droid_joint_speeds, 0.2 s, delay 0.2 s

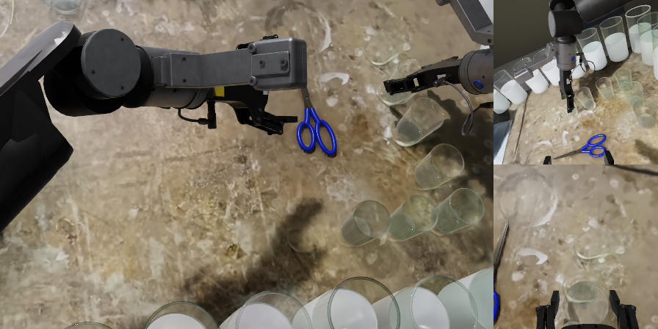R joints 47 50 -40 -42 21 42 46, 552 -503 54, 41 12 -91, 28 -96 0, 65. L joints -49 1 55 -69 -1 16 -46, 475 -244 204, 16 -85 -50, -92 5 -38, 70. Camera 142 2 864, 33 -25 -91, -17 -96 21

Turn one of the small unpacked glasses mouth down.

[-0.03, 0.01, 0.00, -0.05, 0.00, 0.01, -0.03, 0.67, 0.00, 0.00, 0.00, 0.00, 0.00, 0.00, 0.00, 0.00]
